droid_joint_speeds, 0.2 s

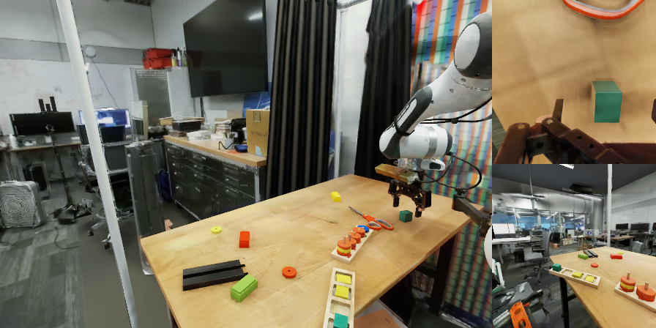R joints -60 21 1 -114 -1 135 60, 310 -524 34, -1 1 -100, 87 -50 -1, 88. Camera 135 458 436, 69 -68 -24, -71 -70 -3

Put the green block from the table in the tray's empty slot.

[0.00, 0.00, 0.00, 0.02, -0.01, -0.06, 0.00, 0.45]
